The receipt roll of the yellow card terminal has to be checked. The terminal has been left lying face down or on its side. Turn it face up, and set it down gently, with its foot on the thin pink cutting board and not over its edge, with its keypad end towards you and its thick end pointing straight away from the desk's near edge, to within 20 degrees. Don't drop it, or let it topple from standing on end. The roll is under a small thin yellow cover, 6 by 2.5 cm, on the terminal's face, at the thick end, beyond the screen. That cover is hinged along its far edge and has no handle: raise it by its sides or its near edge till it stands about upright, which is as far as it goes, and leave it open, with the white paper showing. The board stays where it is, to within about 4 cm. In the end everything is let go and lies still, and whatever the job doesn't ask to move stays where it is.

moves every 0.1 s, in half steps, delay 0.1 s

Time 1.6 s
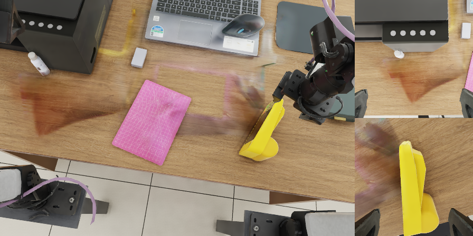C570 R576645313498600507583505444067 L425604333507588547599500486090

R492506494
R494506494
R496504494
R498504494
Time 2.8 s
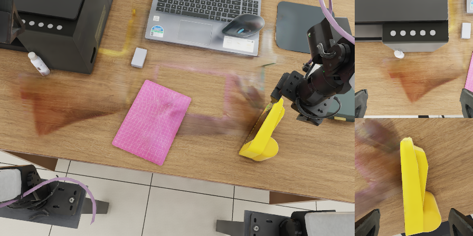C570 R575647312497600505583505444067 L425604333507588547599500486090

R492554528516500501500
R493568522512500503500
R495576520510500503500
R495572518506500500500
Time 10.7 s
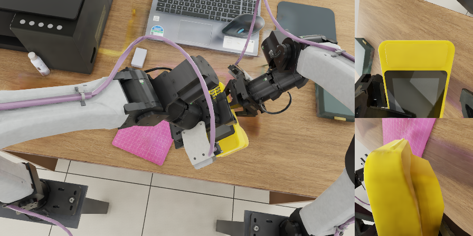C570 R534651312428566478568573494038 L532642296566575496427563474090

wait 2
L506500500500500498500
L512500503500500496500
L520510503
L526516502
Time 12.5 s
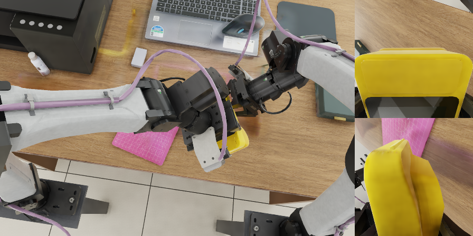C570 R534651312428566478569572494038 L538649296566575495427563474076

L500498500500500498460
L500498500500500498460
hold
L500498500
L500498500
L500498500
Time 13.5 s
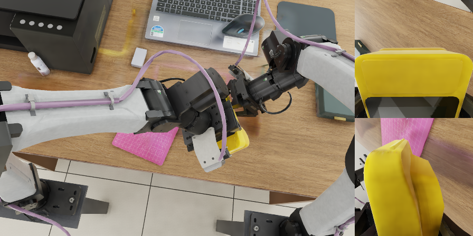C570 R534651312429567478569572494038 L538650296567574495427564474076

R498498500500500502516
R498498500500500502515
R502504500 L504492500
R504508500 L510486503
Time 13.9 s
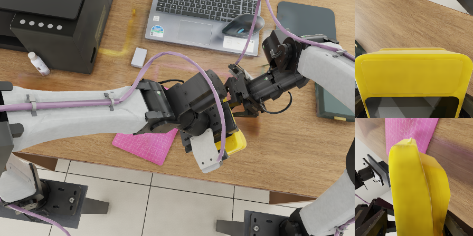C570 R534650312427565479567574493052 L537651295565575495426562473076

R504508500 L510486503
R513500489496494496500 L508486502
R524490475492490496500 L508486502
R545472481492490496500 L508486502
R563458490492492494500 L508488502
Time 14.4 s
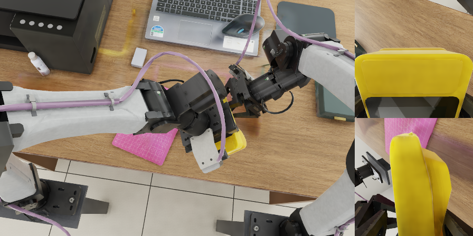C570 R535649311428565476568573494052 L537651295566575495426562473076

R587450512501496486500 L498494508490484503490
R605450523507496478500 L487500513479468509490
R625452520522500463500 L471504522467444516490
R641454517533504450500 L456510527459428521490
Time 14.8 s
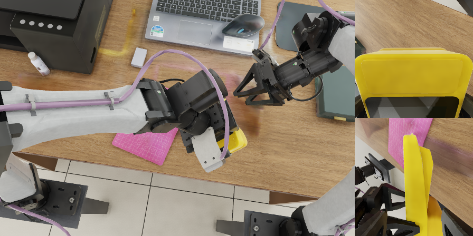C570 R550637318431571485572570498053 L537651296564576496428559462076

R652440502544512435500 L444508535452414523490
R658418498557518425500 L435502542450402523490
R643416493557522429500 L431494550451394521490
R629426494550526435500 L429488552453388519490
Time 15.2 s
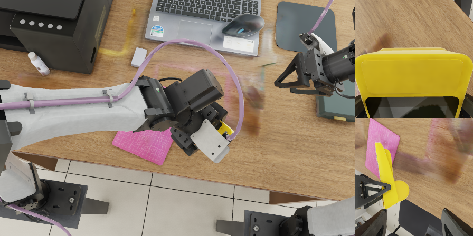C570 R569625317450586508587550504053 L530655300556583501443540428076

R596458502535522450500 L427486550457386515490
R574482507522518463500 L425490547459384515490
R549502513509512477500 L421494547461382516490
R535514514503508484500 L419496547463380516490
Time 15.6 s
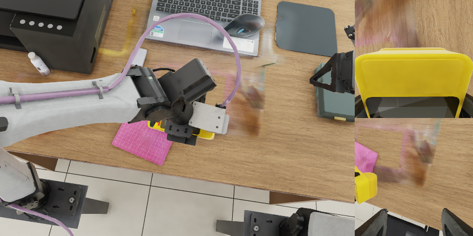C570 R581615314470591530595530504053 L522654307546588510486519403076

R525516514501506488500 L419496547467378514490
R521516513501506490500 L415500545471378512490
R521516513501506490500 L413502543473378512490
R519516513501504490500 L409504544477376513490
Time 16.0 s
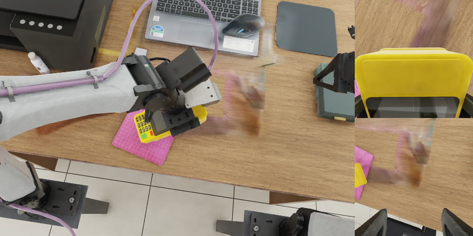C570 R582615315473591531596527503053 L514654313534592518540502409076

R517512511501504492500 L413502547481380511490
R511508509 L417506549485384509490
R508506506 L425518543489398509490
R504504502 L431532538491412511490
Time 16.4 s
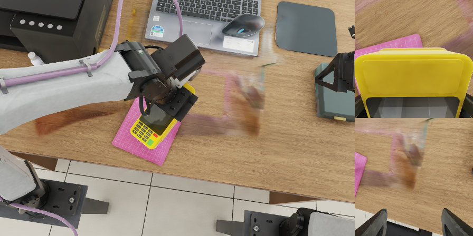C570 R584616316477592532597524501053 L507652321524594525582494443076

R500504502 L438548524493436516490
L443554514493454518490
L448550505495470518490
L450550497495482520490
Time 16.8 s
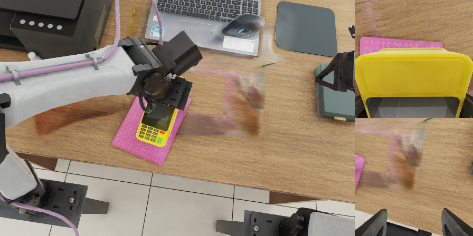C570 R585617316478592532597523501053 L503656325517595528595492470076

L452544493497488520490
L454538493497490520490
L456532495497492520490
L458528495497494520490
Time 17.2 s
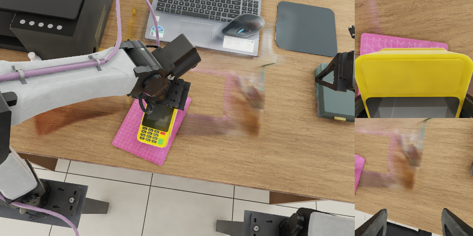C570 R585617316478592532597523501053 L502658325516595528596492474076

L458528495497494520490
L458528495497494520490
L458526493497494518490
L464520492497496516490
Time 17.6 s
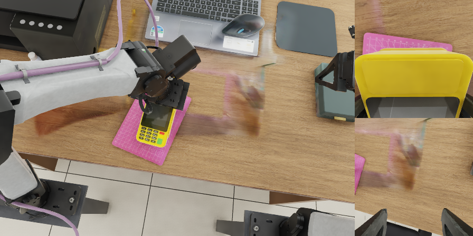C570 R585617316478592532597523501053 L500661325512595528597496475076

L476510493497498510490
L490502497
hold
hold
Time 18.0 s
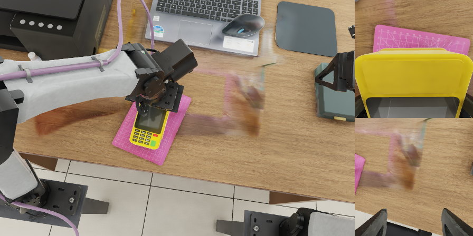C570 R585617316478592532597523501053 L497662325507596527597500476076

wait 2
L506504502
L510510505502500496490
L508520504
L506528502502500498490
L504528502
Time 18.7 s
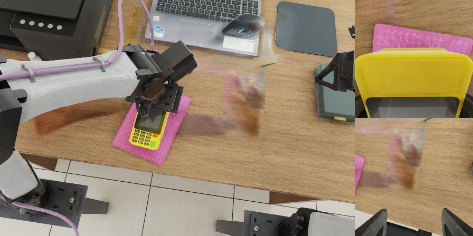C570 R585617316478592532597523501053 L496664325507596527597500476076

L506524502
L508516504
L508510504502500496490
L508508504
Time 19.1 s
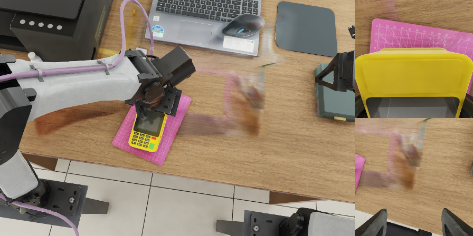C570 R585617316478592532597523501053 L496667324506596527597501476076

L506508502
L506508502
L506508502
L506508502
L506508502
L506508502
L504508500
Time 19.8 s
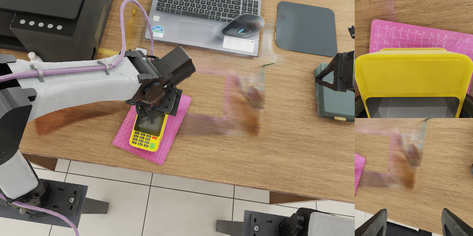C570 R584617316477592532597524501053 L496667324506596527597500476076

L504508500
L504506500500500498514
L504506500500500498514
L504506500500500498513
L500506496
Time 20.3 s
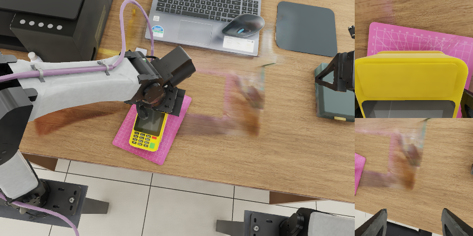C570 R584617316477592532597524501053 L497667325508596528597499476089

L494506494
L493506492496500504500
L501490512514498499500
L508476535530496494500
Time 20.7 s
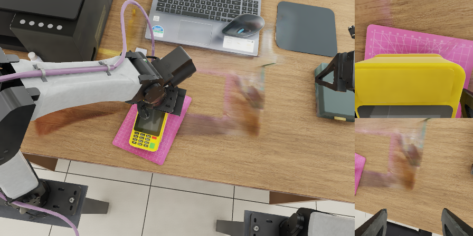C570 R584617316477592532597524501053 L497668326508595529597499477089

L515452547553494487500
L523424554571494480500
L529398546586496473500
L531380542594498468500
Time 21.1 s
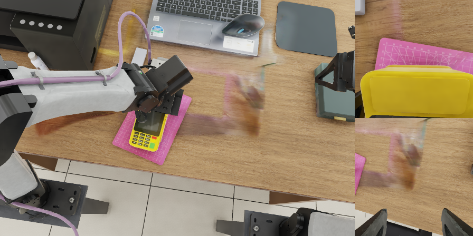C570 R584617316477592532597524501053 L496666330510586551598502478089

L522394533588498471500
L514406525582498475500
L511426521565498480500
L509438515551498483500
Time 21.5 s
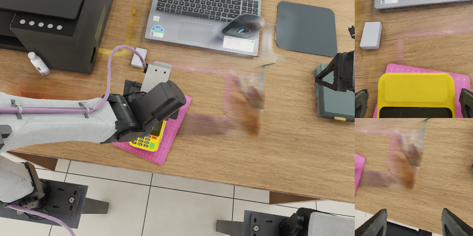C570 R584617316477592532597524501053 L497660331516565575597503477089

L513446517537498484500
L515456515527500486500
L513472511519500489500
L512486507512500493500
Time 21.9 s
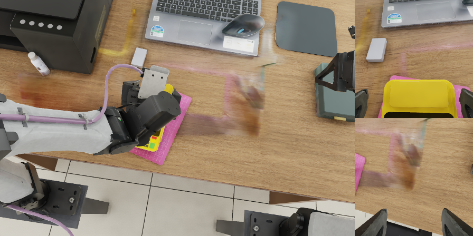C570 R584617316477592532597524501053 L496657332518552584597502478089

L508494502508500497500
L508498501506502498500
L508494501506502498500
L508490501506502498500
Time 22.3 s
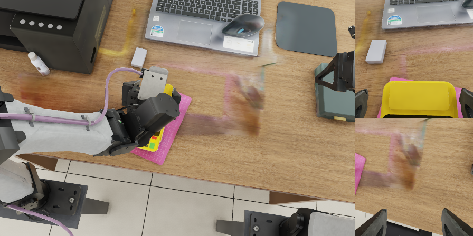C570 R584617316477592532597524501053 L496659332518551584598502478089

L510488501506502498500
L508486501
L508488501
L508488501
